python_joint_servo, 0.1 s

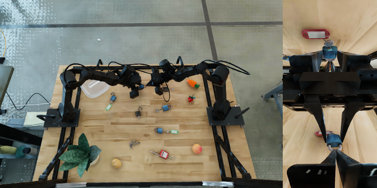R joints -38 118 57 16 -36 -29, 213 -33 44, -9 82 -57, 99 10 0, 0. L joints 37 117 63 7 17 18, 207 15 31, 8 -70 -71, 99 11 1, 30. Camera -312 10 1037, 42 0 -91, -1 -100 -1
right.servo_j([-0.670, 2.053, 0.999, 0.283, -0.620, -0.505])
right.gripper.move(0.000)
left.servo_j([0.654, 2.050, 1.091, 0.115, 0.290, 0.318])
left.gripper.move(0.030)

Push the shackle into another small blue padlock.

right.servo_j([-0.695, 2.032, 0.959, 0.287, -0.641, -0.531])
left.servo_j([0.653, 2.053, 1.096, 0.107, 0.292, 0.323])
left.gripper.move(0.018)
